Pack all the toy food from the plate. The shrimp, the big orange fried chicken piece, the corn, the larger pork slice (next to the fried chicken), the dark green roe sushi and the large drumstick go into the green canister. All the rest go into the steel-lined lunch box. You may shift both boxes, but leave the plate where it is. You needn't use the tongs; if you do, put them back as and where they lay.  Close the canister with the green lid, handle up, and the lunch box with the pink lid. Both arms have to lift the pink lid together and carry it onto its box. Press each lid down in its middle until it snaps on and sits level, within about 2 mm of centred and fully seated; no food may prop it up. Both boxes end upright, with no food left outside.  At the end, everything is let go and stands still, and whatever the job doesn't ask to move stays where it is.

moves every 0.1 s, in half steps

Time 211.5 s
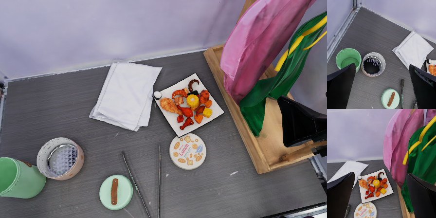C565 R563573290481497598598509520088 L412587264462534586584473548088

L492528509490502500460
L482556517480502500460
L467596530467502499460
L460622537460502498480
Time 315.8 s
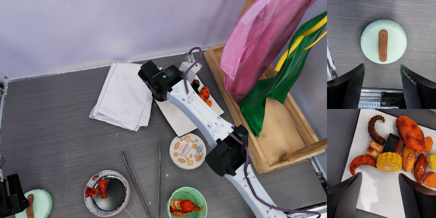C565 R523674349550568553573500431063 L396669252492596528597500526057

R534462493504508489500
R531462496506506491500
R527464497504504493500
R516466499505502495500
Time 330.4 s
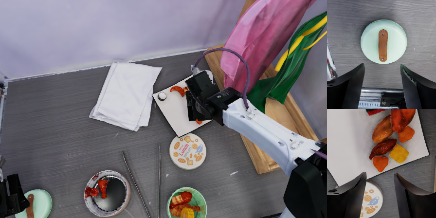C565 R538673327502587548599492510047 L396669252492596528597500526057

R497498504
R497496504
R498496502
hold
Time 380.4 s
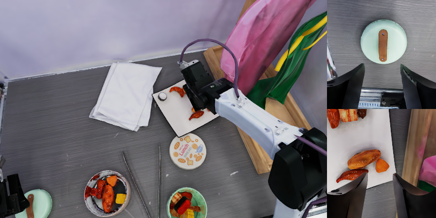C565 R544671340515581557588462529043 L396669252492596528597500526058

R504508499
R502506498
R502504498
hold
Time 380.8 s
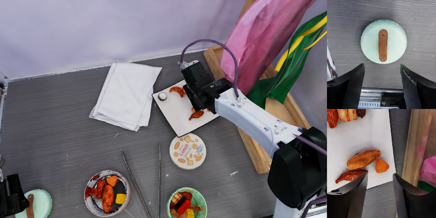C565 R544672341516581556588462529043 L396669252492596528597500526058

hold
R507506493500490500500
R514508491500478500500
R522530492500480500500
R524538495500482502500
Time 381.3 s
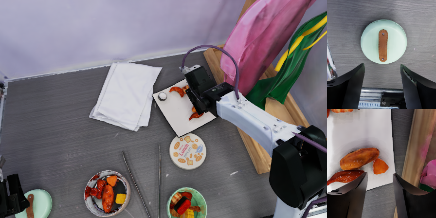C565 R547677340516582555586461533043 L396669252492596528597500526058

R515534507505486505500
R510536512507488507500
R500524508505490507500
R495514503503490507500
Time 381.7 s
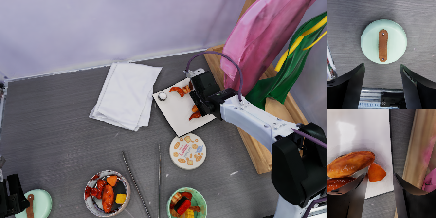C565 R551683341515581557586461533043 L396669252492596528597500526058

R490506500501490504500
R489508494499490504500
R492510488498492502500
R493510486496492501500
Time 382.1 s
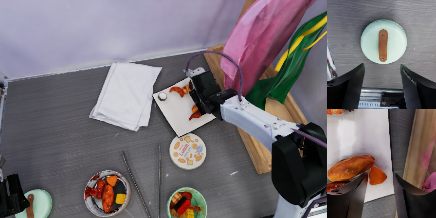C565 R551683342513580558586461534043 L396669252492596528597500526058

R495508487496492501500
R493500493498494502500
R495498493
R497498493
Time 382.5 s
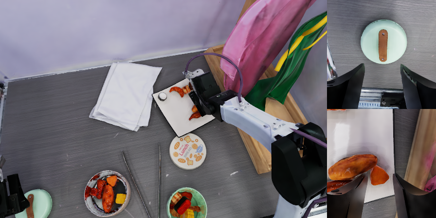C565 R550684342511580558585462536043 L396669252492596528597500526058

R500498492498500502460
R501498494498500502460
R503496496500502500469
R503496496500502500469
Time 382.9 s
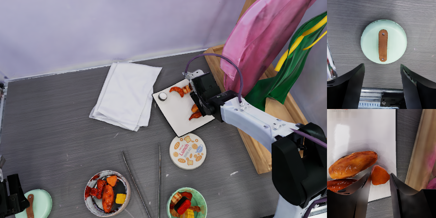C565 R550684342510581558585463537032 L396669252492596528597500526058

R503496496500502500469
R497452487498504498490
R486408477496506497490
R470372477498502500490
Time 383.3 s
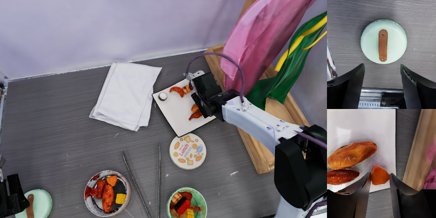C565 R551683339512583554585463538032 L396669252492596528597500526058

R447346489507498504490
R419376465504476503490
R404422433494456501490
R389464404486438497490
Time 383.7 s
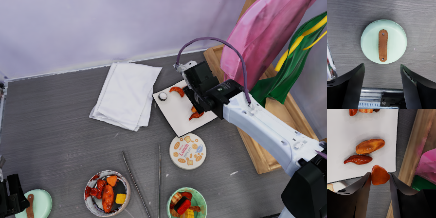C565 R539663333503583556581465547032 L396669252492596528597500526058

R375482393482426498490
R369488391482422498490
R369494391482420500490
R371496392482420500490
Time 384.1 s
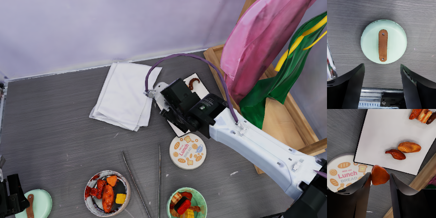C565 R520662316484588545557471577032 L396669252492596528597500526058

R372492390482420500490
R370486387483420503490
R366482389483418505490
R366494389483418503490
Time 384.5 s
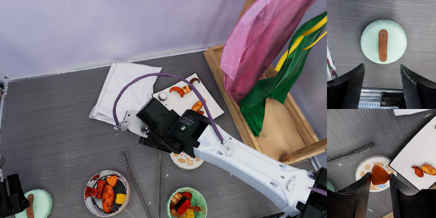C565 R502659298468590528524479595032 L396669252492596528597500526058

R368508387480418500490
R373524382478418496490
R378526377476416495490
R383524376476418495490
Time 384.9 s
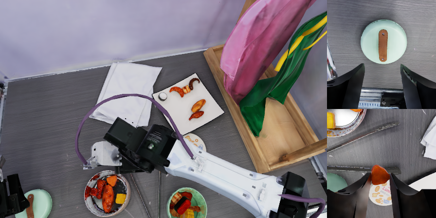C565 R483659281462592506486487598032 L396669252492596528597500526058

R387522375475418495490
R391524394480430496490
R398532410484442499490
R439532440489462496490
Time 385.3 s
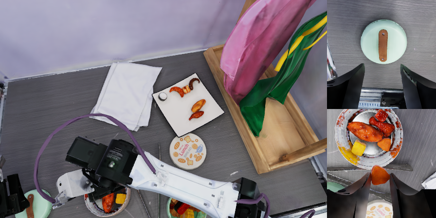C565 R465661268461591488456493589032 L396669252492596528597500526058

R473528462491478496490
R498520479493488494490
R497512487495492497490
R494512489496494499490
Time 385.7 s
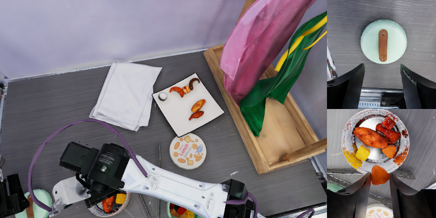C565 R464662265464592484451496587032 L396669252492596528597500526058

R492510488496494499490
R489512492498494500490
R491512492
R493512494
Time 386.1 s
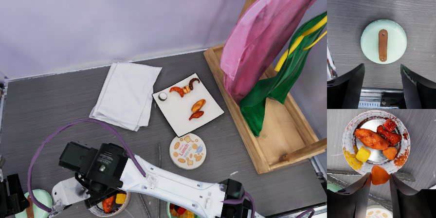C565 R463663265464592483450497586032 L396669252492596528597500526058

R497506493
R499500496
hold
hold
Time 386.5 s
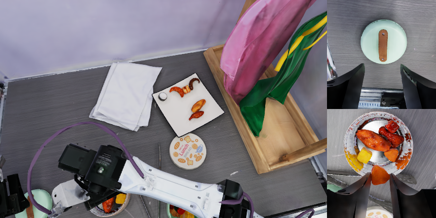C565 R463664264465592482449497586032 L396669252492596528597500526058

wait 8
R498512500
R496524497498502500490
R498540498498502498490
R500550500
R500552500498502498490
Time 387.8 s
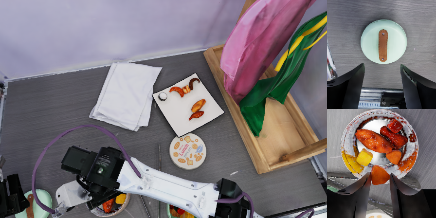C565 R464669264467593481449499586032 L396669252492596528597500526058

R498548502498502498490
R495542503
R497548505500502500490
R502546502
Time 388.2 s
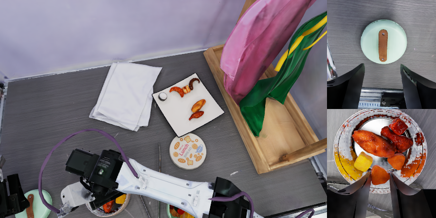C565 R464676263469593480449501586032 L396669252492596528597500526058

R499524504
R495514503
R502516502
R504516503
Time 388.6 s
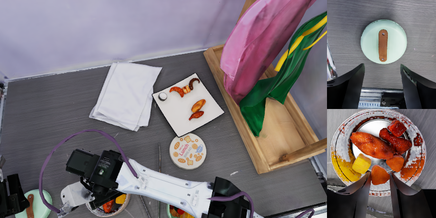C565 R463677264468593481449500586032 L396669252492596528597500526058

R504516501
R504512501498500498514
R502506502500500500511
R502504502500502500510
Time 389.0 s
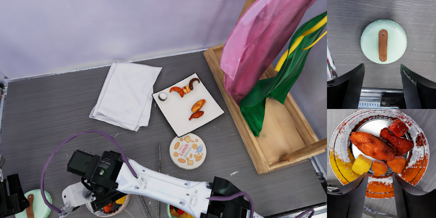C565 R464678264469593481449501586042 L396669252492596528597500526058

R502504502
hold
R500496502
R515462497497500493500
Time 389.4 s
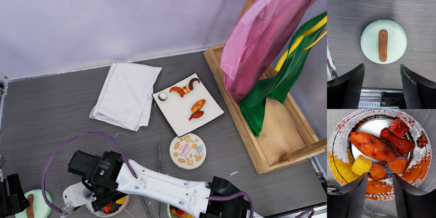C565 R464679264469593481449501586043 L396669252492596528597500526058

R530428492495500487500
R516386499499504496500
R503370507503508505500
R518420530506534501507
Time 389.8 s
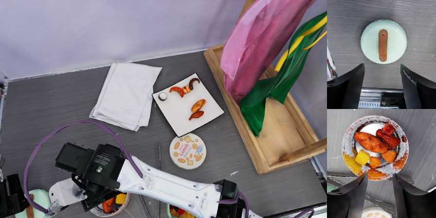C565 R461660265461591483450495587043 L396669252492596528597500526058

R536478554507560493507
R581522572506584479506
R588502598516600483500
R586466610524606493500
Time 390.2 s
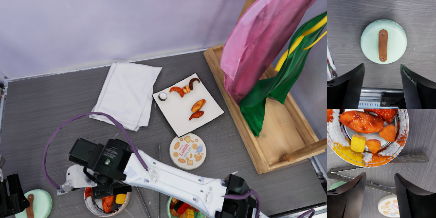C565 R473667272473596495482501598049 L396669252492596528597500526058

R583448613527606497500
R586462606528606494500
R592486601525604487500
R592490601523606486500
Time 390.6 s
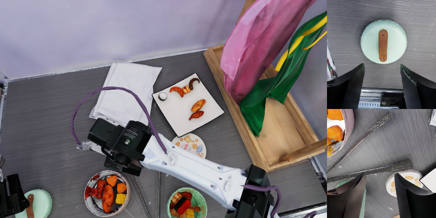C565 R485665286481597515531491595049 L396669252492596528597500526058

R591482603525606487500
R593484605527606487500
R597492604528604485500
R591488611538602494500
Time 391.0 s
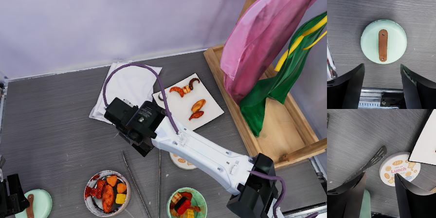C565 R497664300496595530571482568049 L396669252492596528597500526058

R590486617547600501500
R597494616553600501500
R601496613556598503500
R604492611561598502500
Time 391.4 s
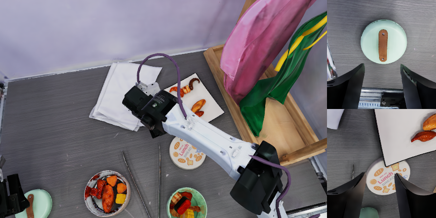C565 R510669314515589542593472526049 L396669252492596528597500526058

R604490611563596503500
R603480615567596504500
R603476615567596504500
R606484610566596499500
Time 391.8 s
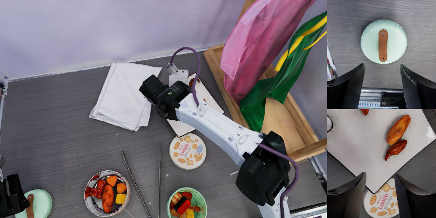C565 R524670329533579551594476476049 L396669252492596528597500526058

R610498602560596496500
R599516592547580489500
R594524577535566487500
R570510547524542484500
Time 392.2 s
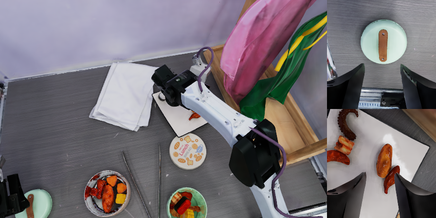C565 R535675342551571548578486439049 L396669252492596528597500526058

R548494524515526485500
R531478510511512484500
R523474509510506484500
R523480507508504483500
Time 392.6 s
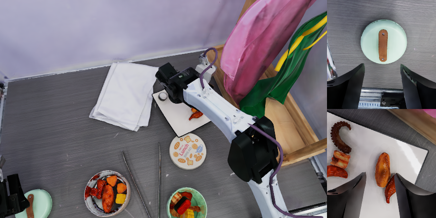C565 R538676344555569547573488432049 L396669252492596528597500526058

R522482504506504483500
R520484504505502485500
R516490503505502487500
R510496500502500490500
